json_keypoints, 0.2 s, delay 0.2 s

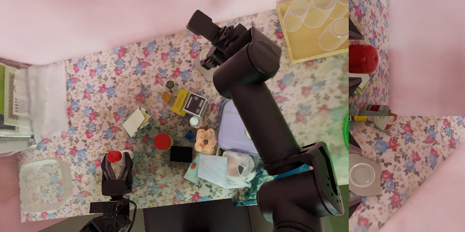R 545 -242 118, 33 38 -87, 76 -65 0, 63. L 279 108 97, 99 -7 -9, -7 -100 0, 55. Camera 259 -257 870, 15 20 -97, -14 -97 -22
{"right": {"points": [506.0, -287.9, 221.9, 513.3, -215.4, 117.9, 576.7, -269.4, 118.1]}, "left": {"points": [159.6, 116.1, 107.9, 276.2, 70.3, 97.3, 281.5, 145.3, 97.5]}}

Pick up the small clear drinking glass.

{"right": {"points": [509.9, -281.5, 200.3, 517.2, -209.2, 96.3, 580.2, -262.1, 96.6]}, "left": {"points": [159.5, 117.1, 107.6, 276.2, 71.1, 97.0, 281.4, 146.6, 97.2]}}
